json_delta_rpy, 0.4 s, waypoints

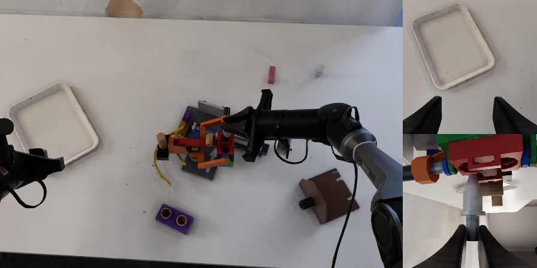R 356 -40 167, 20 85 -50, -97 24 3, 10. L 228 331 248, 58 12 -81, 17 -99 -2, 47. Camera -1 -14 873, 43 4 -90, 6 -100 -2

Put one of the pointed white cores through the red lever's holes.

{"right": {"position": {"x": -0.2, "y": 0.9, "z": -5.5}, "rotation": {"roll": -0.3, "pitch": -0.2, "yaw": -0.1}, "grip": 0.00}, "left": {"position": {"x": 0.0, "y": 0.2, "z": 0.1}, "rotation": {"roll": 0.1, "pitch": -0.2, "yaw": 0.0}, "grip": 0.46}}
